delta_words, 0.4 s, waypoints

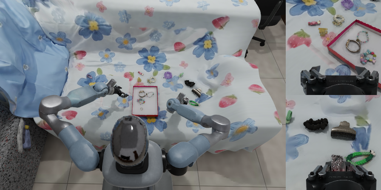R 365 1335 701, 50 71 50, 75 -6 -66, 31. L -150 1257 737, 47 79 39, 65 0 -76, 90. Camera 1365, 0 87 49, 100 0 0

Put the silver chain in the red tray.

R right 2 up 87 away 6 tipaway 1 ccw 10 close 30 L right 0 tipaway 0 open 1
